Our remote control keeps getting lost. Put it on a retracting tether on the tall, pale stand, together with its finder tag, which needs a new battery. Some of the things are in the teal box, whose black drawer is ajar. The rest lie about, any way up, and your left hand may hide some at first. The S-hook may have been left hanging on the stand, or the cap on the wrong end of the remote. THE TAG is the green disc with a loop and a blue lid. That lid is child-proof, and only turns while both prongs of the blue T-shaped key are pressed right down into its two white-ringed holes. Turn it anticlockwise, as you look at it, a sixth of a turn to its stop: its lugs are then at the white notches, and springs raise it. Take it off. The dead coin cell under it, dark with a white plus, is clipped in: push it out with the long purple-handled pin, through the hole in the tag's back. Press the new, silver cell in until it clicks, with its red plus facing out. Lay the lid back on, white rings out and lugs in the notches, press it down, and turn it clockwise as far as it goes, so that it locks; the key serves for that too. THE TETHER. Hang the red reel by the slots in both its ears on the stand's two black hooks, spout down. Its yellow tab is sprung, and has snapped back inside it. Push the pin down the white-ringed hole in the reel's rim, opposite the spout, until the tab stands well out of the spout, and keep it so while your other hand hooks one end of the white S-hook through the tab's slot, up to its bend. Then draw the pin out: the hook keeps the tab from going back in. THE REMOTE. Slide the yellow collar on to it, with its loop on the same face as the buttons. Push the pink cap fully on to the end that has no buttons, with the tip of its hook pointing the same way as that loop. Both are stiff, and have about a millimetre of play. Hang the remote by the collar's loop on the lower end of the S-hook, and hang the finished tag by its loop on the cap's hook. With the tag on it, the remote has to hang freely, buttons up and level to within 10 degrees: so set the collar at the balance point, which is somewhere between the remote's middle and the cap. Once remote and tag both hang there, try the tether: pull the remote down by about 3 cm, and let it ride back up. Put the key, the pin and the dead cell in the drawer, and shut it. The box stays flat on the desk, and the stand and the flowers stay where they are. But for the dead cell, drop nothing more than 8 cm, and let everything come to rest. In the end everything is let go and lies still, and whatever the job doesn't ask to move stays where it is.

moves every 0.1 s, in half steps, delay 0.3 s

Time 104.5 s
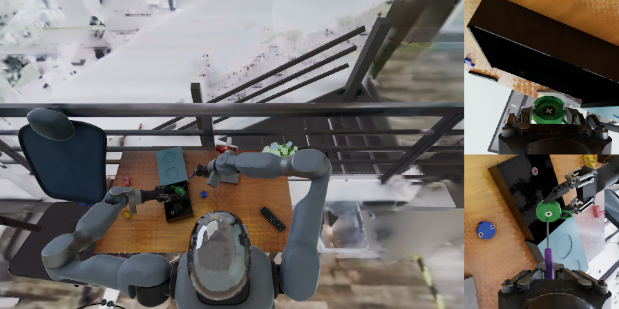C556 R444774408442576529425436516013e565676359 L428792393588536530459530586052e353717295

R496504498
R498504498
hold
hold
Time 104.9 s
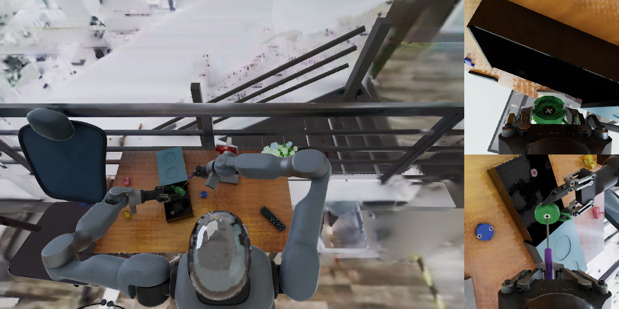C556 R443774407442576529425436516013e565677360 L428792393588536530459530586052e353717295

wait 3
R496504498
R492506495
R491508493
R491508493
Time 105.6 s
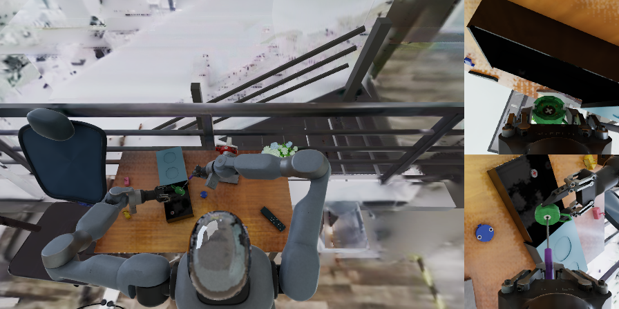C556 R443774406442576529424436516013e565677360 L428792393588536530459530586052e353717295

R489510491
R487512489e497526506
R491510491e501528506
R495506493
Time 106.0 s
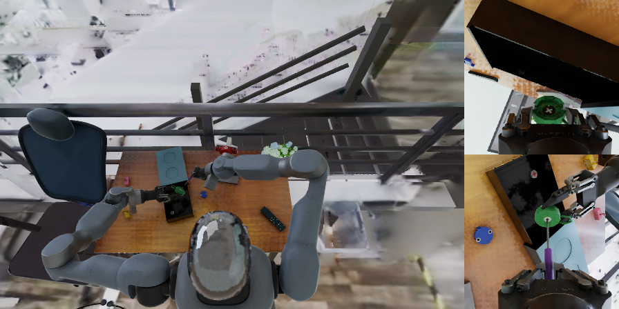C556 R441775405442576530425436516013e564679360 L428792393588536530459530586052e353717295

R510492505
R521480516
R530470523
R530468527e529498491
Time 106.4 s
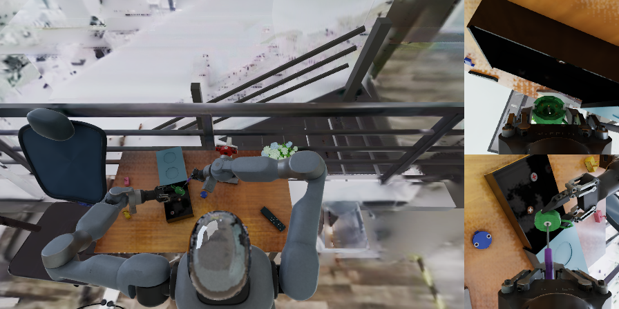C556 R440777404442576529425436516013e564682361 L428792393588536530459530586052e353717295

R518480518e521506494
R505492509
hold
hold
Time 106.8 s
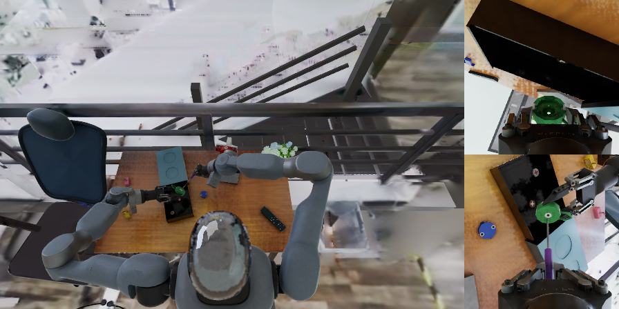C556 R445772408442576529424437516013e568680359 L428792393589535530459530586052e353717295

hold
L494498497490488497490
L490494497481476492490
L495494487477474490490
L499496486475474490490
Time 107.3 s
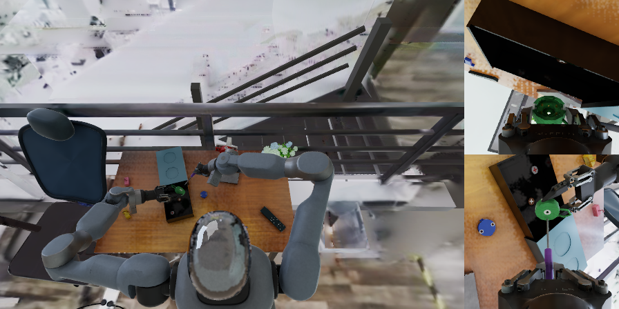C556 R445772408442576529425436516013e569681359 L428792393588536532457531585052e353716294

L499496486475474490490
L499494488477474490490
L499494486477474490490
L499494486475474490490
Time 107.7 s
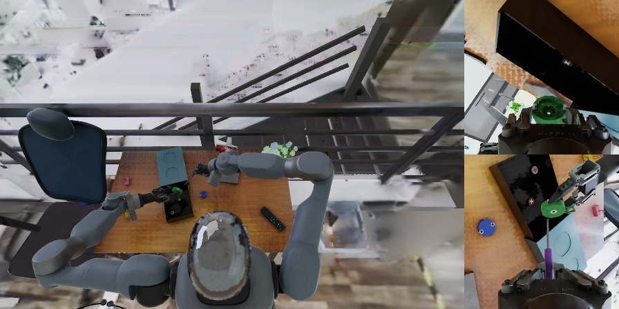C556 R445772408442576529424436516013e569681359 L424791393582536544443547568052e351711288

L501494486475474488490
L501494488477476486490
L499496486475476486490
L497494488475476486490
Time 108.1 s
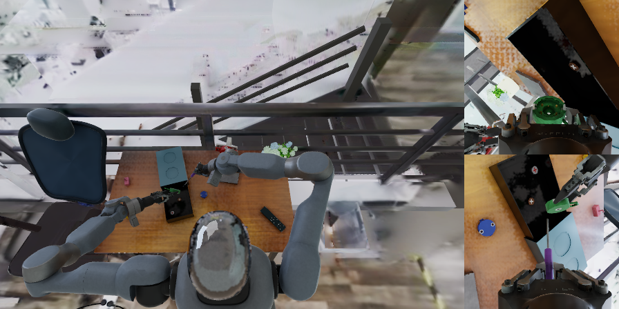C556 R445772408442576529424436516013e569681359 L422789392575539554435561545052e350705282

L499492488477476484490
Re504512500 L499494488478476482490
Re504514500 L499496486476478480490
L497494488476480480490
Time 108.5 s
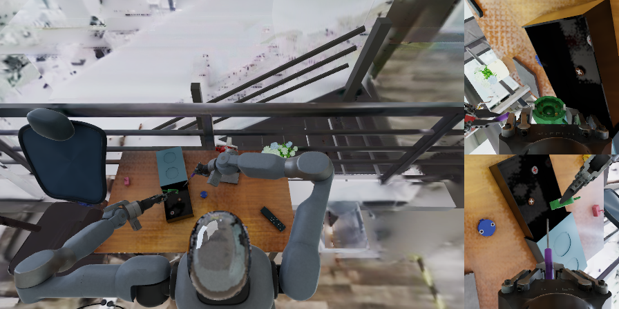C556 R445772408442576529424436516013e569681359 L420788391567541561436574521052e349700278

L495494489478480480490
L495494489478478478490
L497496488476480478490
L497494488476482478490
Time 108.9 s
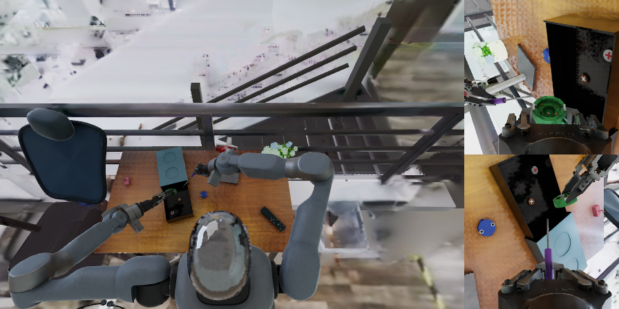C556 R445772408442576529424436516013e570683359 L417787390562542566446584497052e349696275

L495492489476482478490
L495492489476482478490
R504496502496508504490 L495492491476484478490
R510492505489518507490 L495490493476486476490
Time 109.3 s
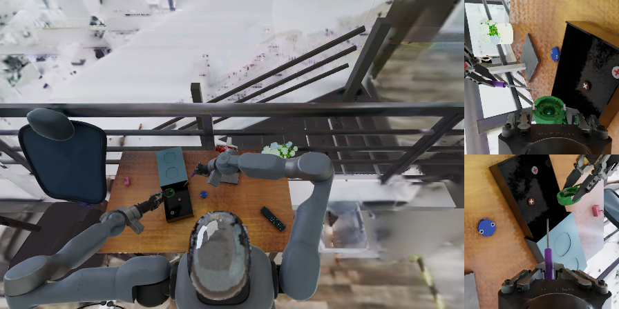C556 R445772408442576529424436516013e570683359 L415786389559544568460589477052e350693273

R501502492485524511490 L494488495478486476490
R488512481483528512490 L490490495476486476490
R481520470481528514490e506552505 L489492493476488476490e502484502
R481518472481528514490e506558505 L488490495476488474490e502486504
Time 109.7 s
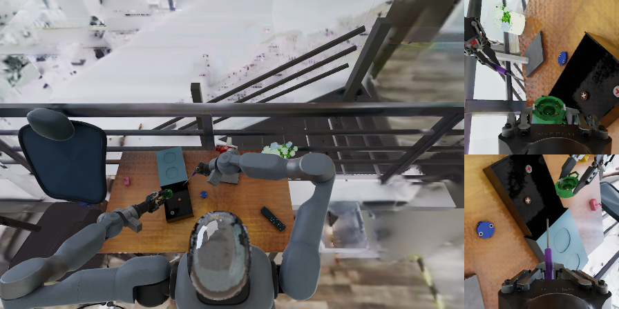C556 R447771409442576531429435526013e571685359 L413785387558546567483587454052e350691271

R483518472481530514490 L487496493474488475490
R480516474481530514490 L487496493474490477490
R481518472481528514490 L486492495472490477490
R481518472481528514490 L486492495472490477490
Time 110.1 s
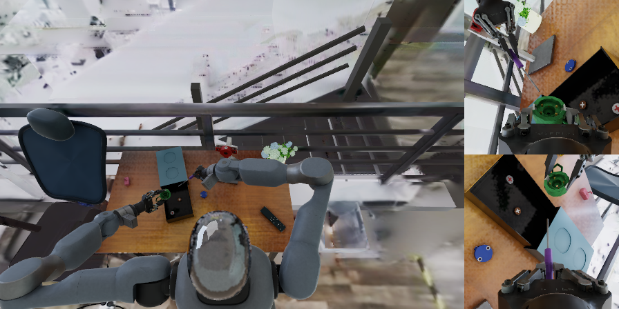C556 R444774405442574534443434549013e573693360 L411783385561547564504579438052e350688270

R481518470481528514490 L488492497472492479490
R479518472483528514490 L486494495472494479490
R479518472481528514490 L486492497472494479490
R479518470480530516490 L488494497470494479490
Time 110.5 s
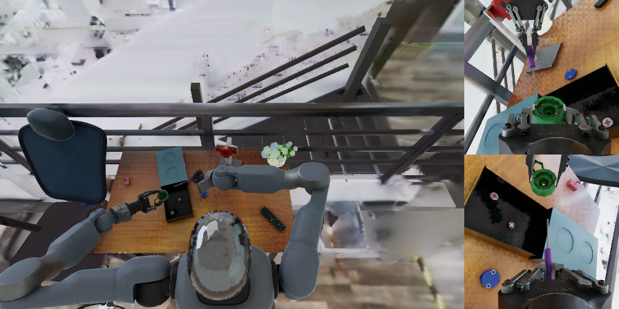C556 R441778401443573537463437568013e572703360 L409782384565549558522561424052e350688270

R480516474483530514490e466448517 L488494499470494481490
R486516479485526511490 L486494499470494481490
R486514481485528513490 L486492499470494481490
R486520477483530512490e473508507 L486494499470496481490
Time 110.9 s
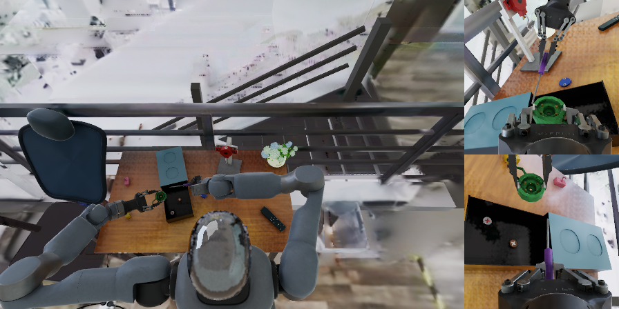C556 R437782396443572539488446583013e569708361 L407781382571551550533538414052e350689271

R483520472481528512490e473518505 L486492501470496481490
R482518474483528512490 L484492500470494481490
R482518476483528514490 L490494503485496488490
R481520470481528514490e478542498 L493500505
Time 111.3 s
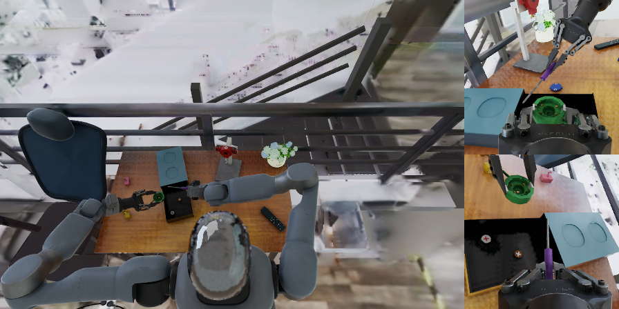C556 R435785392445572542511456589013e564708362 L405780380577550540539511409052e350693273

R481520472481530514490e472526501
R480516476483528512490
R482520474481528514490
R482518478481530514490
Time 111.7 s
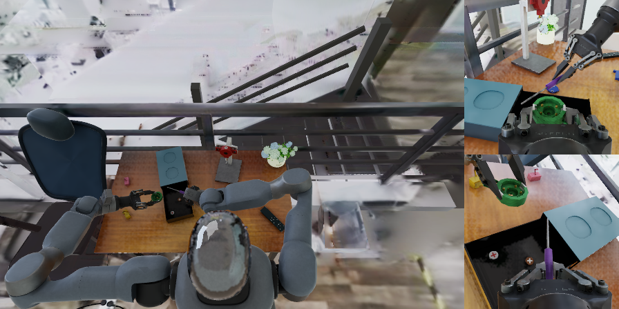C556 R432789388448573545535471589013e560717362 L403780380579549536542500409052e349695275

R484524476481530514490e470522499
R482524476481530514490e468518499
R489540485487524509490
R491550489489518507490
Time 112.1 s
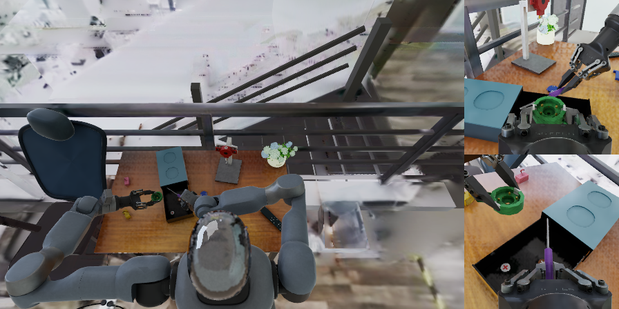C556 R429793383450574545556487582013e555726360 L403780380579549536542500409052e349696275

R497544492492510503490
R500532498
R500530500
R500530498e499526488
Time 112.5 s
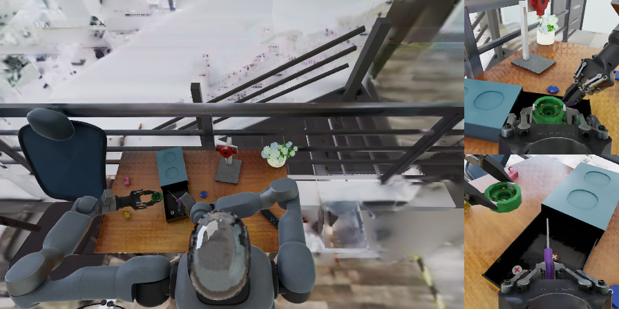C556 R426800380452575546568499573013e551732358 L403780380579549536542500409052e349696275

R500524500e499526488
R500520500
R500516502
R500512500
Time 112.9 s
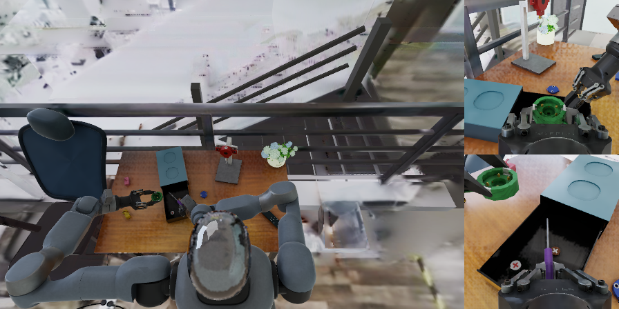C556 R426806379452575546569500573013e550736357 L403780380579549536542500409052e349696275

R500512500
R500512500
R500514500
R500512498e499516492
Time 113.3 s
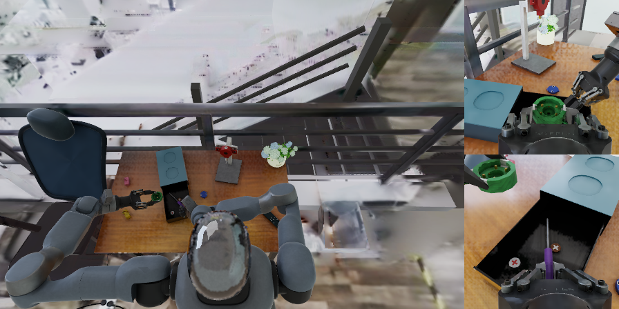C556 R426808380452575546569500572013e550738356 L403780380579549536542500409052e349696275

R500506498e501514494
hold
hold
hold
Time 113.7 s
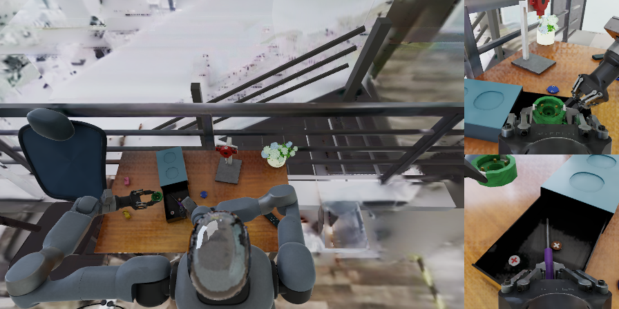C556 R426810379452575546569500573013e550739355 L403780380579549536542500409052e349696275

hold
R500500502500502500516
R500500502500502500516
R500500500500500500513
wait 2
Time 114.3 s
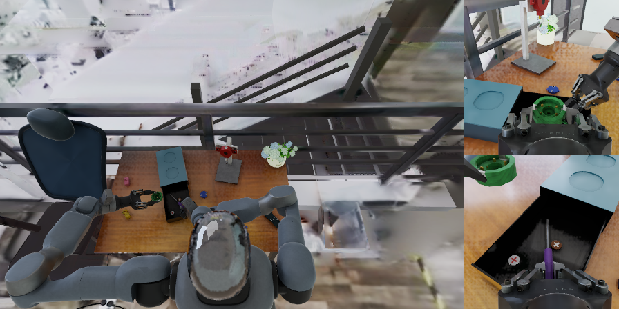C556 R426810380452575546569500572018e551740355 L403780380579549536542500409052e349696275

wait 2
R509478489 L530502501502504498490
R520456478 L560506502507508495490
R516454479 L560504500507508495490
R507450487 L559506498505508494490
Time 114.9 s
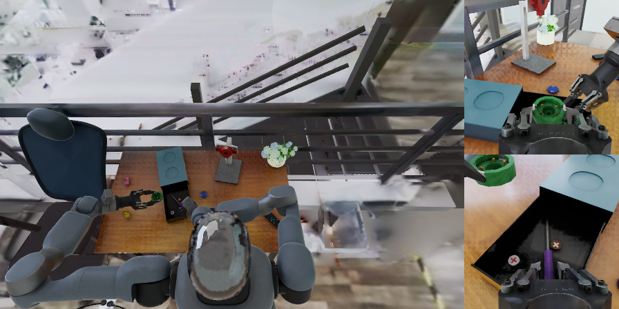C556 R427810379452575546569500572027e551740355 L404780380579549536542500409052e349696275

R507440493 L566508498505510494490
R504446496 L559508498502508496490
R530472499504490504500 L555508497502508498490
R560492504503482508500 L560512500500510498490
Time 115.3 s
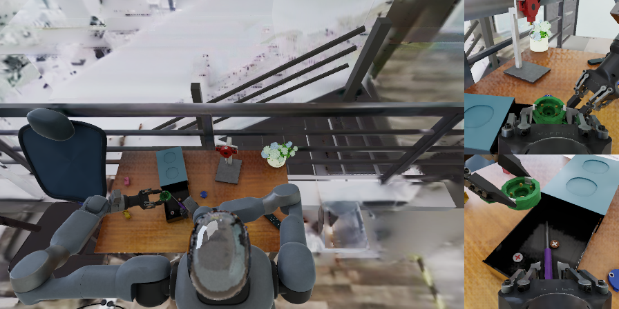C556 R430801376453575546569500572027e555737355 L415781381583544534537503407052e349700278

R565498508503484506500 L560508500500510498490
R558502502503482506500 L552508501500510500490
R562506500505478509500e593456477 L552510501500510502490
R575514509505482507500e595454469 L558510502500512502490
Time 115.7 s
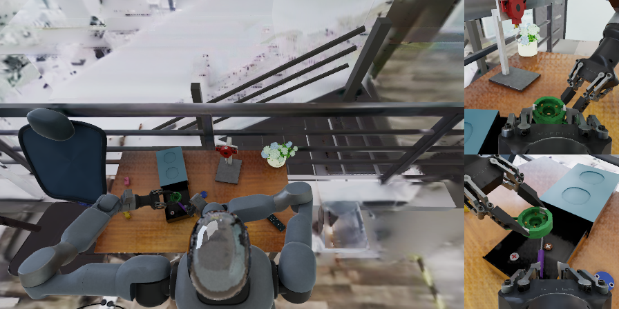C556 R437796377446572543564501577027e567732354 L427783381586542529530503405052e350705282

R572512507503482506500 L556512501498512502490
R570512505503478508500 L558514502498512502490
R571512511505480509500 L554514501498510502490
R573514513505482509500 L554514501498510502490e514548521
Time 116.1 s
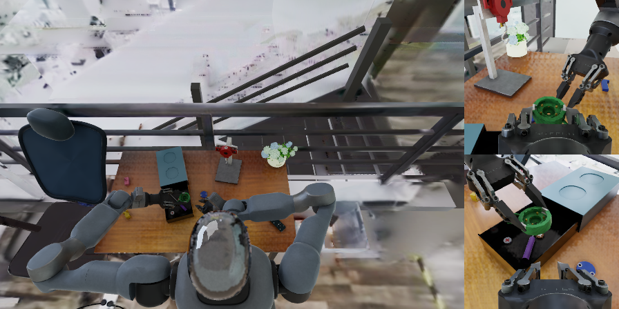C556 R450797377436567537551502586027e585725349 L438786381587544522523503403052e351712286

R573514511503480508500e564486446 L556518499500512502490e516552524
R575516515503482506500e555490447 L554518499498512502490
R575518517503484506500 L550522501498510504490
R575518513503482508500 L550520503500510502490
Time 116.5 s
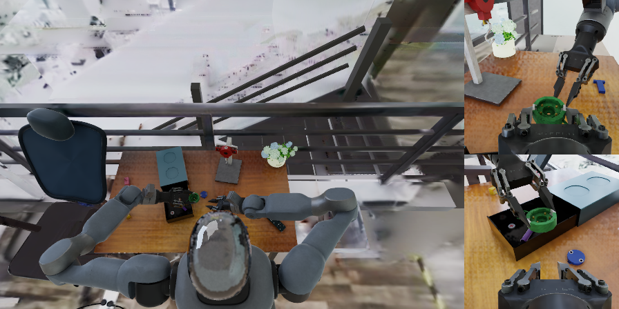C556 R463799377425561527536503593027e600718340 L449789382588545514515502401052e353720292

R577518516505482507500 L550522501498510502490
R576518519505482507500 L550524503498510502490
R575516515505482509500e519506472 L550524503498510502490
R576518519505484507500e515512473 L548526501498510504490
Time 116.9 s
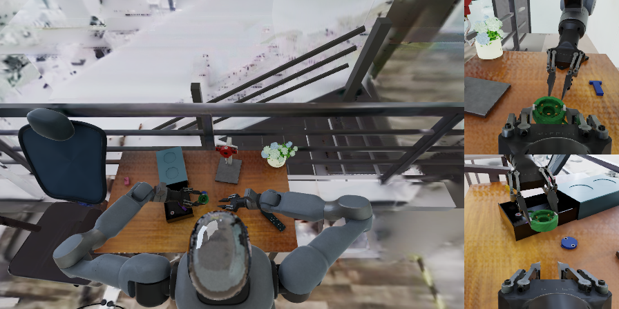C556 R477802379418555516521503598027e609716331 L460793382588546507507502400052e357728299

R547514513502492502500 L552530501498512504490e535546536
R517506512 L554532501498512502490e541548536
L544526504498508500490
L526532503500506502490
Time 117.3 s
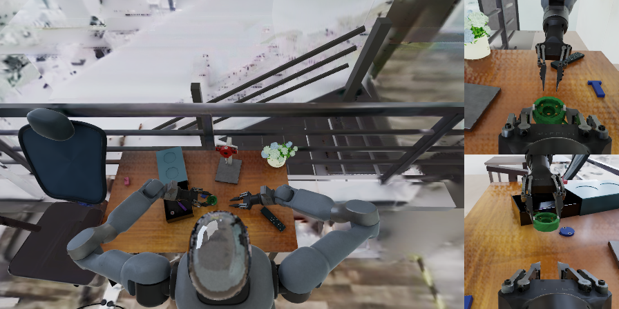C556 R490804381414550507508500600027e613716326 L471798382588548499498500400052e362735306

L518534504
L514530499498504502490
L508518501
L504518502
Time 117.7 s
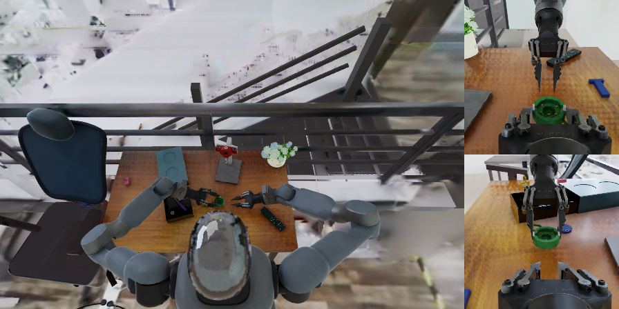C556 R492805381414551507508500600027e613716325 L480803382587548493492500400052e369742312

L500518500
L500520500
L500518500
L502516500
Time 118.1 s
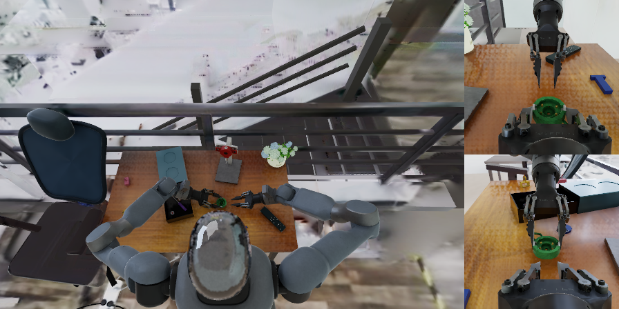C556 R492805381414551507508500600027e613716326 L481807382587549492491499400052e371744314

L500512498
L500512498
L498514500
L498512500
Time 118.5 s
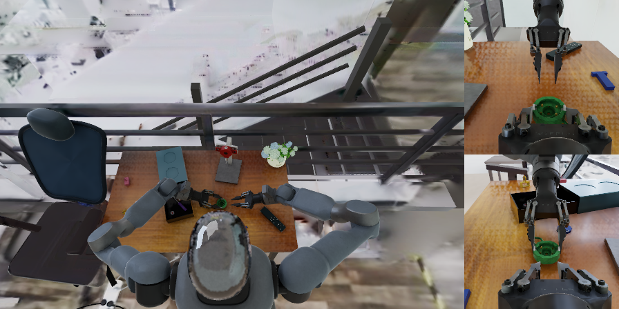C556 R491804381414551507508500600027e613716326 L482810382587549491491499400052e372745314

L498508500
L500504498
hold
hold
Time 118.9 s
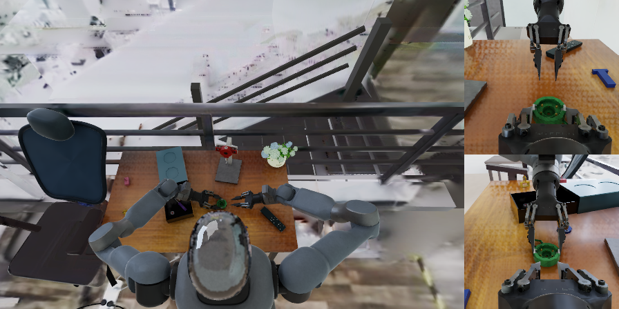C556 R491804381414551507508500600027e613716326 L481811382587549492491499400052e372746314

hold
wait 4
R500500500500500500539 L500500500500500500515
R500500500500500500539 L500500500500500500515
R500500500500500500529 L500500500500500500513
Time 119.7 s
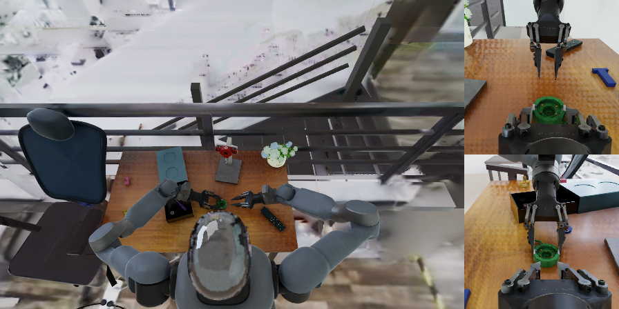C556 R491804381414551507508500600027e613716326 L481812382587549492491499400052e372746314

R500500500500500500510 L500500500500500500505
hold
hold
hold
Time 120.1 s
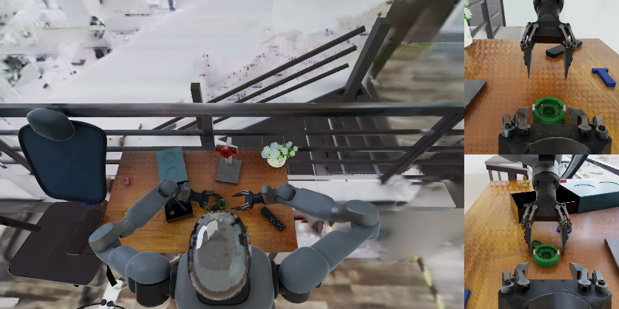C556 R491804381414551507508500600065e613716326 L481812382587549492491499400065e372746314

hold
R484510500 L488472501
R470518501 L478444502
R472518499 L479444506502500502500
R490510501 L468456499503500512500
R502504502 L451460489502500522500
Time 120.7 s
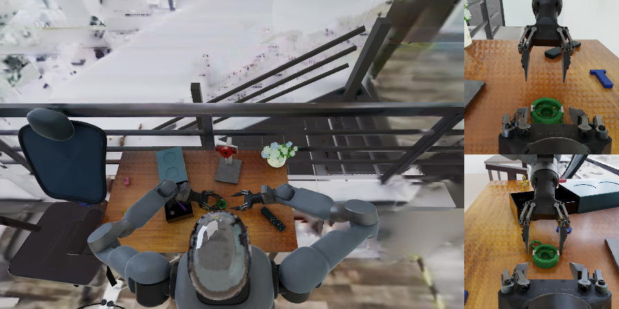C556 R491805382414551507508500600066e612717326 L481811382587549491491498400065e372745314

L452462493502500520500
L455464492504500522500
L443470486501498528500
L455472490502500520500e481476484
